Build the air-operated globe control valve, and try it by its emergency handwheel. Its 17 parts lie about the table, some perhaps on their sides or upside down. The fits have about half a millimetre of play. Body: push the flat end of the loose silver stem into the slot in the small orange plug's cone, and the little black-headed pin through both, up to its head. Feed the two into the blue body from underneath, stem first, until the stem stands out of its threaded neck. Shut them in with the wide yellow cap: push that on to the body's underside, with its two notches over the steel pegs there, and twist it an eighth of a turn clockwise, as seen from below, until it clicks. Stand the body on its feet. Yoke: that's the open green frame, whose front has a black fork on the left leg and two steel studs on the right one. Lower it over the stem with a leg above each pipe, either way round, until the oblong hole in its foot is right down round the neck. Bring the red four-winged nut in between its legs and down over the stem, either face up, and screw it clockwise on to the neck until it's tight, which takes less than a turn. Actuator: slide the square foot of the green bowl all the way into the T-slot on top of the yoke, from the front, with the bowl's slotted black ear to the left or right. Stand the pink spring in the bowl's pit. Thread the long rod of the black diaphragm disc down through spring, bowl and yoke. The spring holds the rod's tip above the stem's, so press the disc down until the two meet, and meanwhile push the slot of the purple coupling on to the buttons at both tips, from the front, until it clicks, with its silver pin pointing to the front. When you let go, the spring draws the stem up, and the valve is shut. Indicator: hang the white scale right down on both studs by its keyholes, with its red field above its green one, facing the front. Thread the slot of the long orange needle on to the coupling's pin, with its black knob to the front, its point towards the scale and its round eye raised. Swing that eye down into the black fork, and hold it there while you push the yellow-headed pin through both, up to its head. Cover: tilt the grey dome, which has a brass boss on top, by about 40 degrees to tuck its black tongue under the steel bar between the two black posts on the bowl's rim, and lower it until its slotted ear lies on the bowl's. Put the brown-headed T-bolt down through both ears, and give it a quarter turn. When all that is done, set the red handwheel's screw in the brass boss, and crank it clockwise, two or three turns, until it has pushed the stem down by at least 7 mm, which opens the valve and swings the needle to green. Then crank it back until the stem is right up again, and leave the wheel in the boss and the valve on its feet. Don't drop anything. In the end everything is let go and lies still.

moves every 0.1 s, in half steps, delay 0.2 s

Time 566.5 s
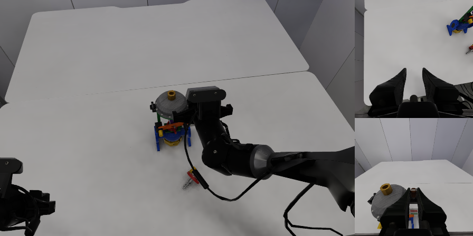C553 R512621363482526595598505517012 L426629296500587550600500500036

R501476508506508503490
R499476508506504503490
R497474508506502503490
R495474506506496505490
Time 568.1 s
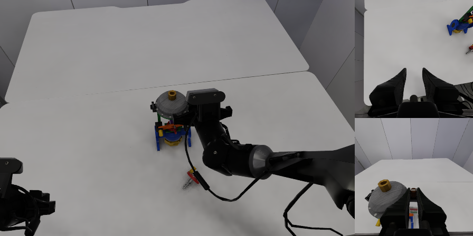C553 R512623363480528594598505519012 L426629296500587550600500500036

R500484502
R500486502
R500488502
R500490502
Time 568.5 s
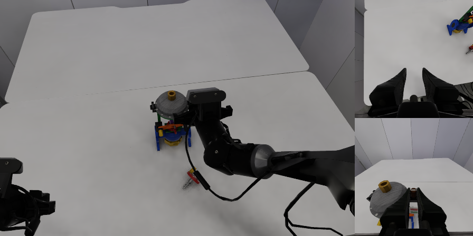C553 R512622363480528594598505520012 L426629296500587550600500500036

R500492502
R500494502
R500496502
R500496502
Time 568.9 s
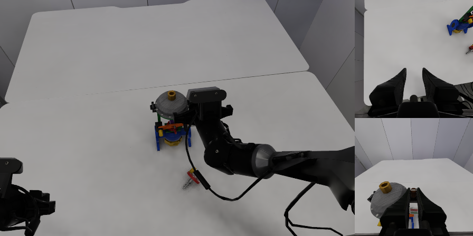C553 R512622363480527594598505520012 L426629296500587550600500500036

R500496502
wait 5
R498506498
R496510498
R496512498
R498516498
R500518498
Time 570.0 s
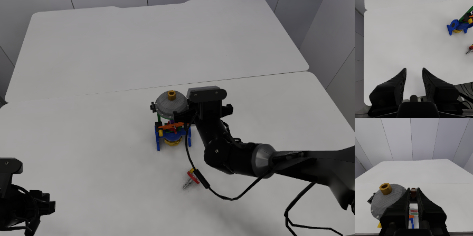C553 R512621363480526594598506519012 L426629296500587550600500500036

R500520498
R498522498
R498526498
R500524496
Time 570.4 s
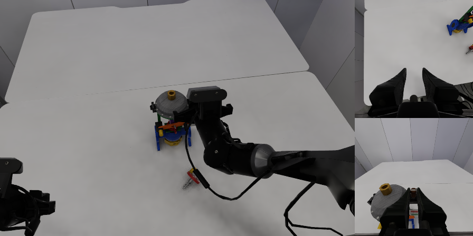C553 R512621363480525595598506519012 L426629296500587550600500500036

R500524496
R498524496
R498524496
R500524496
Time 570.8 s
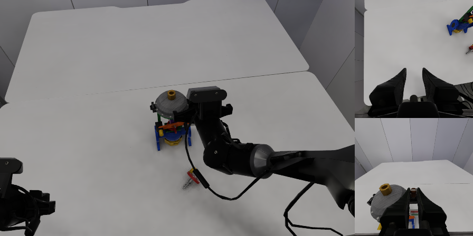C553 R512621364480524595598506519012 L426629296500587550600500500036

R498524496
R498520496
R498510496
R498504496
R498504496
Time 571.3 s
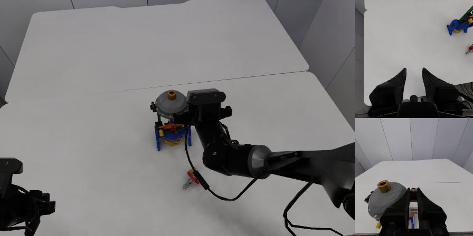C553 R512623364481525595598506519012 L426629296500587550600500500036

R498504496
R498504498
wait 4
R498500500502488500490
R498500502502478500490
R498500502502472500490
R496498502502468502490
R498498502502468500490
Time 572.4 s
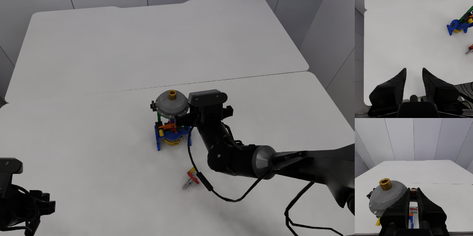C553 R512623363474524593597505525012 L426629296500587550600500500036

R498500502500468500490
R498500502500468500490
R498500502500468500490
R498500502500468500490
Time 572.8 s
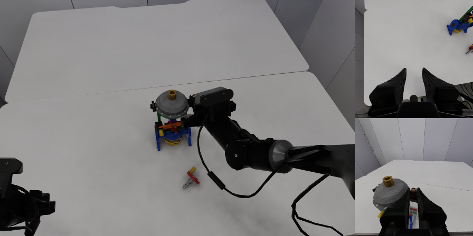C553 R511623363456524587590505544012 L426629296500587550600500500036

R498500500500468500490
R498500500502468500490
R498500498502468500490
R498500498502468500490
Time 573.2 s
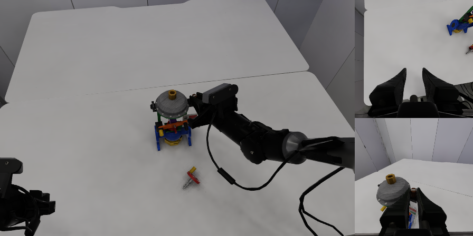C553 R511623364443524579582505558012 L426629296500587550600500500036

R498498500502468500490
R498498502502468500490
R498500502502466500490
R496498502502466502490
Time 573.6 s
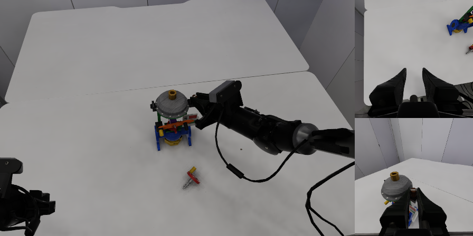C553 R511623363430524568570504571012 L426629296500587550600500500036

R496498500502466502490
R496498500500476502490
R498498502500486504490
R500498502500494504490
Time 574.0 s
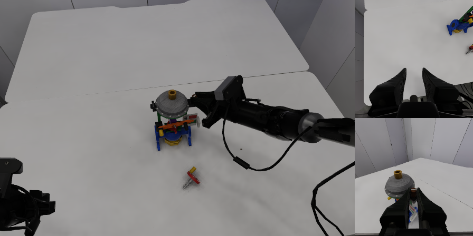C553 R511623363419524553556503583012 L426629296500587550600500500036

R500498502
R500498504
R500498504
hold
